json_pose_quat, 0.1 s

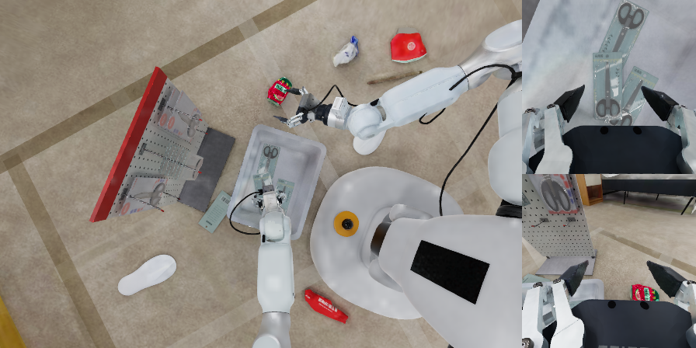R 508 -304 312, 91 0 -42, 0 -100 -1, 95. L 420 2 88, 18 -29 -94, -85 -53 0, 95. Camera 465 -18 1184, 1 -4 -100, -93 -37 0
{"right": {"position": [0.508, -0.304, 0.312], "rotation": [0.002, -0.843, 0.004, -0.537], "gripper": 0.095}, "left": {"position": [0.420, 0.002, 0.088], "rotation": [0.084, 0.861, -0.478, 0.152], "gripper": 0.095}}

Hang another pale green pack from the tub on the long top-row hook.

{"left": {"position": [0.420, 0.002, 0.087], "gripper": 0.091}}
